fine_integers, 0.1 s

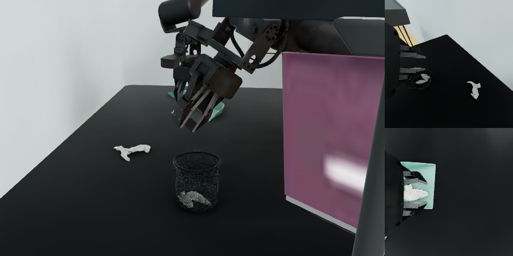R 295 -207 48, 2 2 -100, 91 -42 1, 47. L 235 348 172, 54 15 -83, -56 -67 -48, 28. Camera 162 1009 401, 9 -94 -34, -100 -10 0
29494,-20682,4789,-26396,-16853,-398,4735,23517,34830,17181,-24989,10341,-6541,2807

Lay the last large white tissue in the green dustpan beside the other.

30565,-17284,5243,-27026,-15624,-663,4761,23530,34824,17201,-24999,10347,-6533,2897
